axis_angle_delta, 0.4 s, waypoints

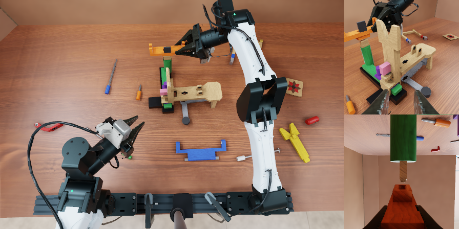R 506 3 160, -7 92 -39, -100 -7 2, 28. L 232 127 199, 71 -68 -20, -69 -72 -2, 25. Camera 62 30 787, 31 0 -95, -1 -100 0

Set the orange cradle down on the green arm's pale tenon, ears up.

right position: -0.1 0.0 -0.4; rotation: 0.14 0.93 0.34 0.7; gripper: 1.6
left position: 0.0 0.0 0.0; rotation: 0.10 0.99 -0.03 0.1; gripper: 2.6
